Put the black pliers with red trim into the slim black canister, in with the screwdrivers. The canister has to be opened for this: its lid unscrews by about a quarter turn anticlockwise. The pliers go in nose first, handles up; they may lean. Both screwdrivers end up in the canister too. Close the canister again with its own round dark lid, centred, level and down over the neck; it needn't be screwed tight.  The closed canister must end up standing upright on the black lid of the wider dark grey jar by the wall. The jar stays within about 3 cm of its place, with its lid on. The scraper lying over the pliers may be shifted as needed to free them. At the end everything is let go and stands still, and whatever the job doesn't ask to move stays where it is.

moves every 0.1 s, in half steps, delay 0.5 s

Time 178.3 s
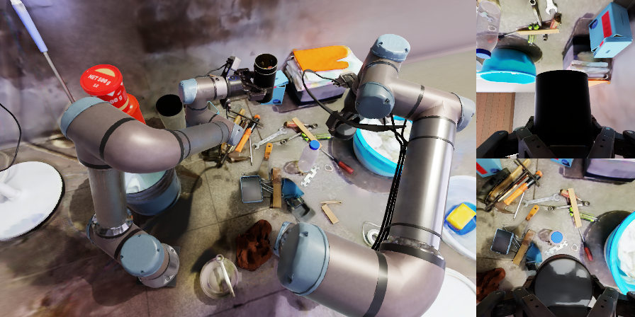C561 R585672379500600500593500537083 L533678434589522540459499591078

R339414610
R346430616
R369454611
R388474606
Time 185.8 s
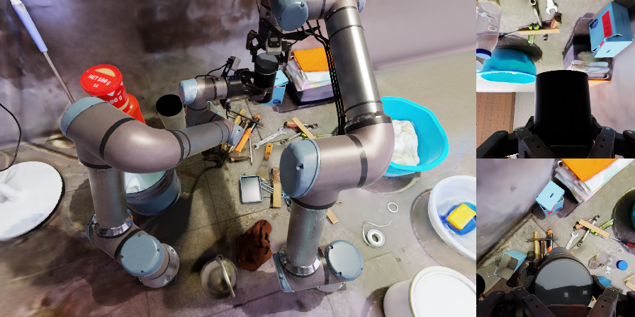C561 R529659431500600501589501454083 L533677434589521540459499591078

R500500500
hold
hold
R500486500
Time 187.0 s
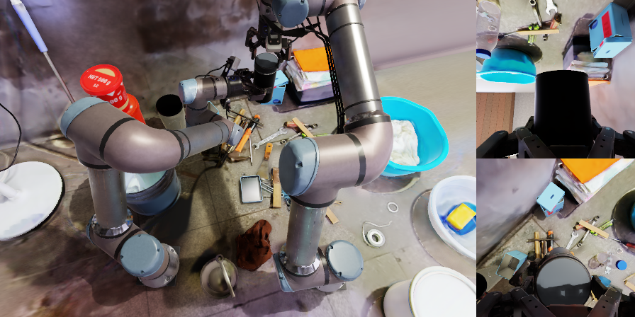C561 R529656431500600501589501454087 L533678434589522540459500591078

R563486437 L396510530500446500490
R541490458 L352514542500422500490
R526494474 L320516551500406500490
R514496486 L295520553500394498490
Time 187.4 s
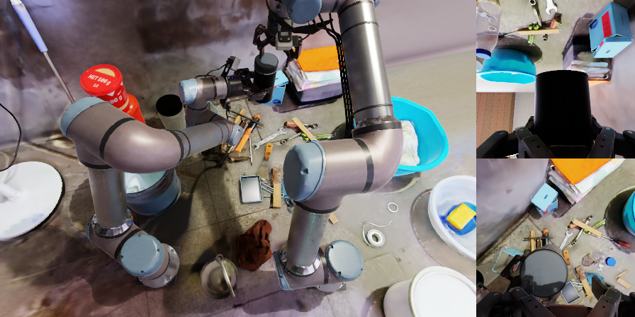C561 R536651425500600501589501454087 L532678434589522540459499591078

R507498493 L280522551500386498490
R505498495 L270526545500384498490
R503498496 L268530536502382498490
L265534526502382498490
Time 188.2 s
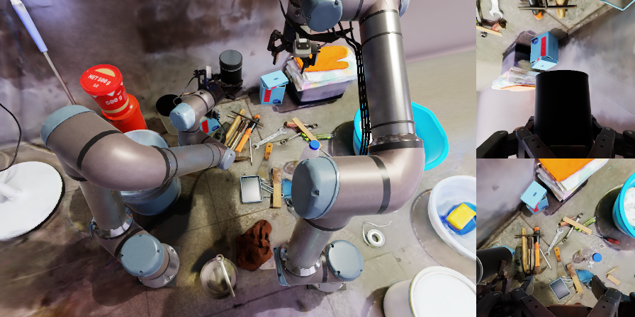C561 R545649416500600501589501454087 L497682444545522586412500547078

L280552484500388502490
L306546482502400502490
L329538483502412502490
L368528487504432503490
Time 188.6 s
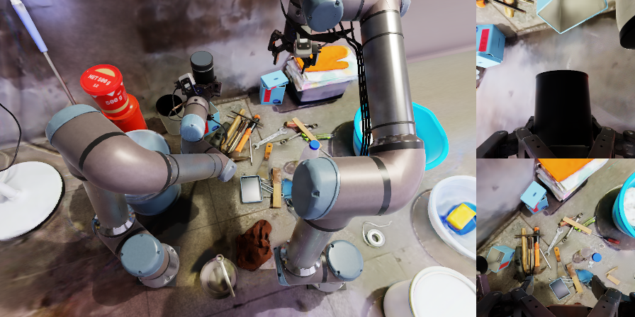C561 R546648416500600501589501454087 L465687447492521597400500492078

L402520491502450502490
L436512494502468502490
L462508496502482502490
L478502497502490502490
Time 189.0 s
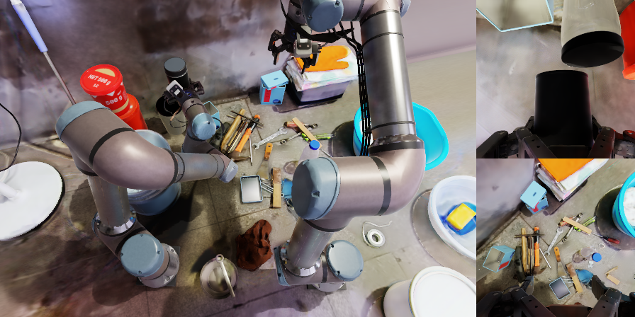C561 R546648415500600501589501454087 L443693446455522586411500454078

L488500498
L492500499
L496500499
hold
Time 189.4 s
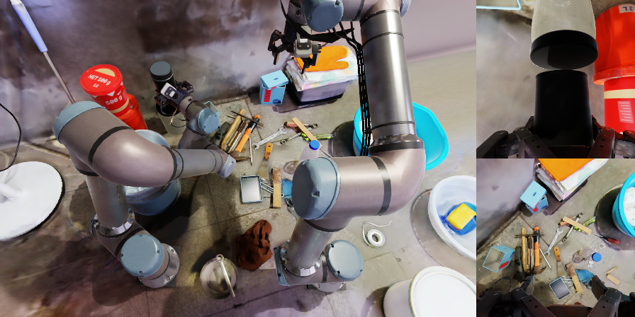C561 R546648415500600501589501454087 L429696445435521573425500434078

hold
hold
hold
hold
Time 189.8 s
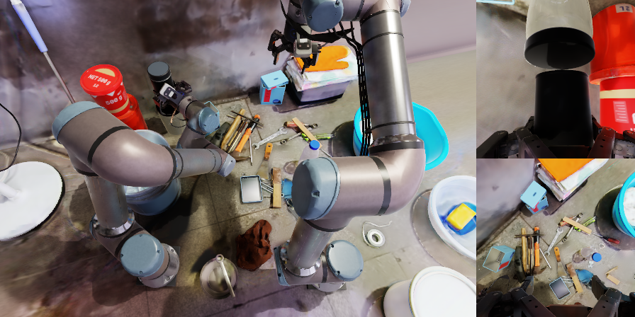C561 R545648416500600501589501454087 L428696444434521572426500432078

L501512504498500498490
L501524506
L503538509
L502546510499500496490
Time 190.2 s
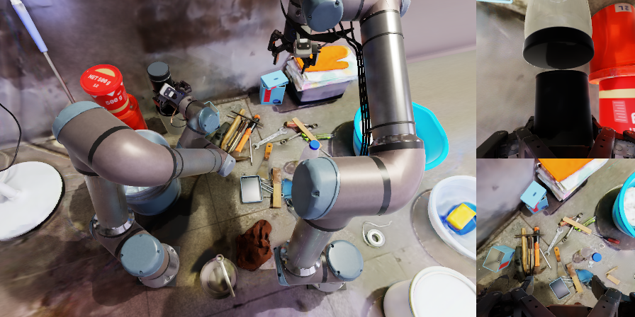C561 R545648416500600501589501454087 L428696444433520572427500432078

L503544509
L501538506
L501526504
L500516502
L500510500
L500506500
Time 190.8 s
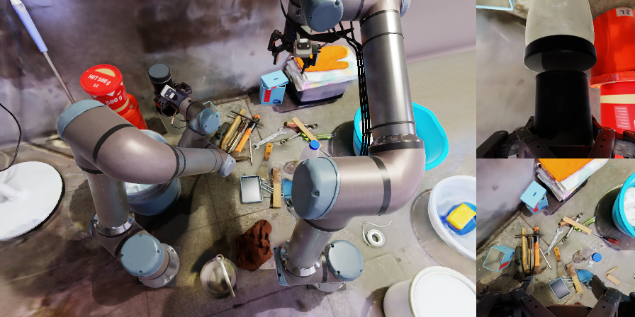C561 R545648416500600501589501454087 L428700445433522571427500432078

hold
hold
hold
L500500498498500500514
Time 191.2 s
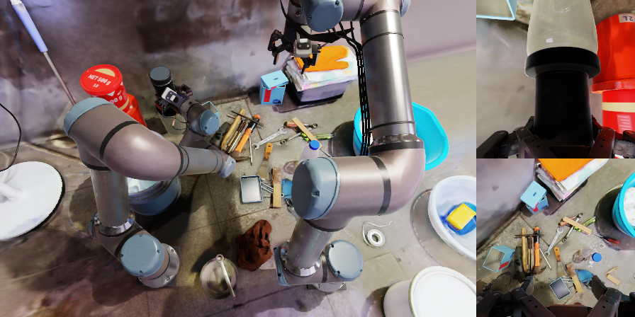C561 R545648416500600501589501454087 L428703446433522571427500432078

L500500498498500500510
L500500500498500500510
L500498500500500500510
L500498500500500500510
hold
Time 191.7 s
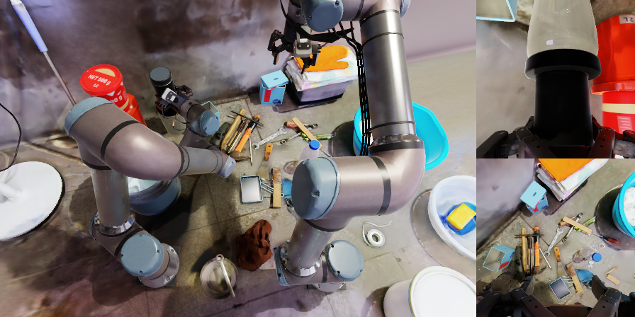C561 R545648416500600501589501454087 L428704446434522571427501432078

L507496491
L517494482
L534490463
L553486448
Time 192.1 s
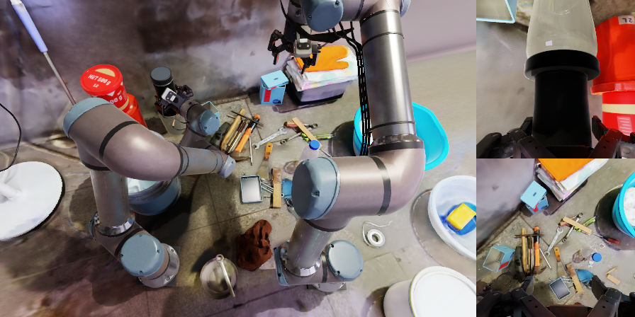C561 R545648416500600501589501454087 L428704446434523571427500432088

L563482435
L568480430
L558482438
L547486449
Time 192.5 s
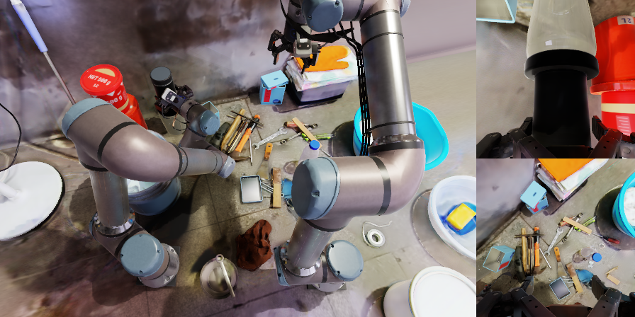C561 R545648416500600501589501454087 L429704445433523571427500432088

L532490465
L520494479
L510496487
L507498495
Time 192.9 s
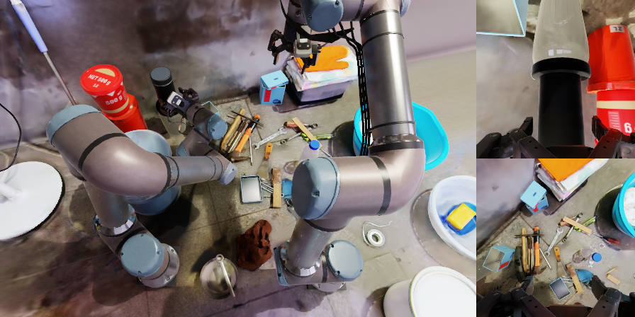C561 R545648416500600501589501454087 L436701437433523571427500432088

L505500497
hold
hold
hold
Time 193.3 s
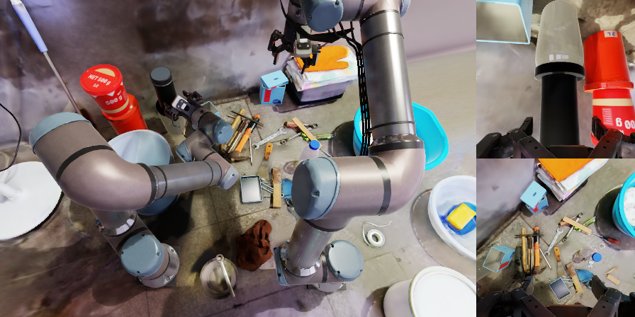C561 R545648416500600501589501454087 L440700433433523571427500432088

hold
hold
hold
hold
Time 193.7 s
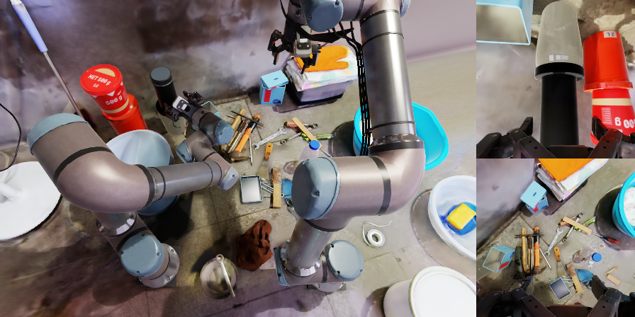C561 R545648416500600501589501454087 L440700432433523571427500432088

hold
hold
hold
hold
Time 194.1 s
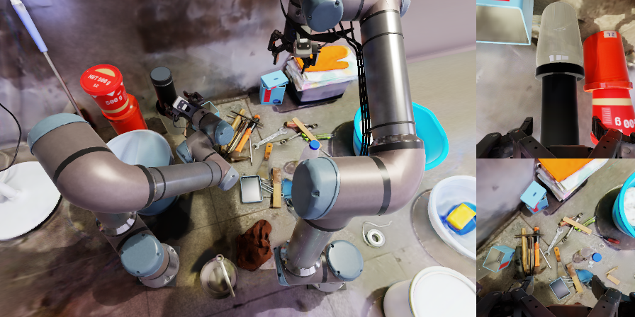C561 R545648416500600501589501454087 L440700432434522571427500432088

hold
hold
hold
hold
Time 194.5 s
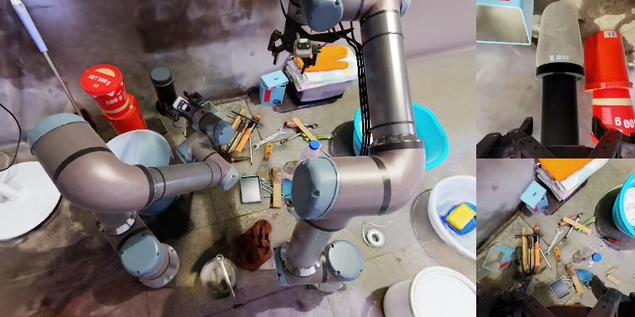C561 R545648416500600501589501454087 L440700432434522571427500432088

hold
hold
hold
hold
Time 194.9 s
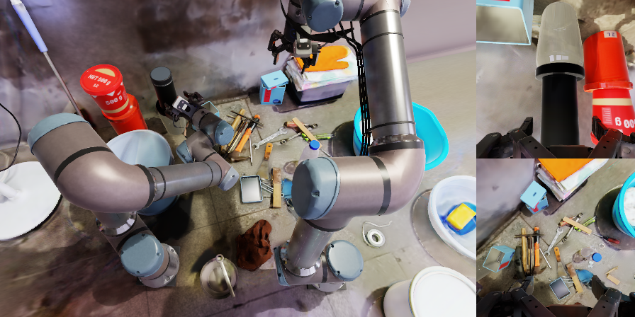C561 R545648416500600501589501454087 L440700432434522571427500432088

done
